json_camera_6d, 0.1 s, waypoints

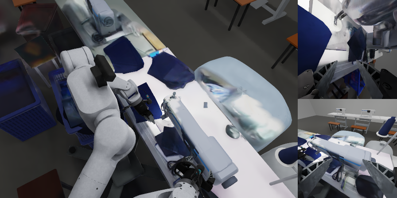R 206 263 815, 50 -24 83, 79 53 -32, 82. L 14 142 1220, 54 77 33, 42 10 -90, 51. Camera 1180, 0 -52 -85
{"right": {"position": [0.206, 0.263, 0.815], "rotation": [0.363, -0.815, -0.451, 0.789, 0.527, -0.317], "gripper": 0.082}, "left": {"position": [0.014, 0.142, 1.220], "rotation": [0.732, -0.625, 0.271, 0.419, 0.100, -0.903], "gripper": 0.051}}

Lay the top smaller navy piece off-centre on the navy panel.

{"right": {"position": [0.206, 0.263, 0.815], "rotation": [0.363, -0.815, -0.451, 0.789, 0.527, -0.317], "gripper": 0.082}, "left": {"position": [0.015, 0.144, 1.219], "rotation": [0.689, -0.633, 0.353, 0.428, -0.038, -0.903], "gripper": 0.052}}
